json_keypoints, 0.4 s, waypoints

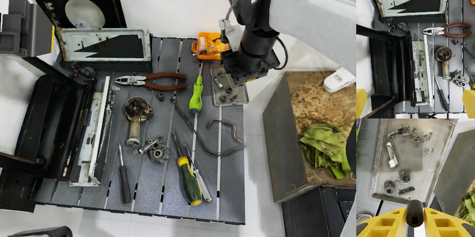R 403 -86 75, 15 2 -99, 40 -92 4, 15. L 273 270 310, 46 -2 -89, -1 -100 2, 94. Camera 48 3 555, 45 9 -89, 10 -99 -5
{"right": {"points": [385.3, -89.3, 194.1, 396.3, -70.5, 74.9, 410.0, -102.1, 76.1]}, "left": {"points": [217.9, 272.2, 416.6, 272.6, 213.1, 311.0, 273.6, 327.0, 309.2]}}

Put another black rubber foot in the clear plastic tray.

{"right": {"points": [397.8, -102.9, 167.8, 411.3, -86.3, 49.3, 420.9, -103.9, 49.6]}, "left": {"points": [217.8, 272.1, 416.7, 272.5, 213.0, 311.1, 273.6, 327.0, 309.3]}}
